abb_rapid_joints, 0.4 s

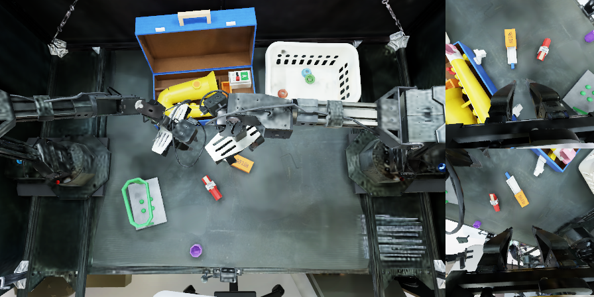R joints -6 18 -17 9 94 52, 0 -41 194, -14 -10 -98, 56 -83 0, 43. L joints 23 -1 41 -50 35 87, 55 100 78, -27 -52 -81, -89 46 0, 21. Camera -136 -5 860, 22 2 -98, -1 -100 -2
T_ROB_R: MoveAbsJ [-5.9,18.2,-17.0,8.6,93.9,51.6], vmax, fine, tool0;
T_ROB_R: g_MoveTo 42.9;
T_ROB_L: MoveAbsJ [22.6,-1.2,41.3,-49.6,35.3,87.2], vmax, fine, tool0;
T_ROB_L: g_MoveTo 20.8;

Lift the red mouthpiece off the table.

T_ROB_R: g_MoveTo 41.9;
T_ROB_L: MoveAbsJ [7.4,-6.0,36.6,-14.1,44.5,52.5], vmax, fine, tool0;
T_ROB_L: g_MoveTo 21.3;
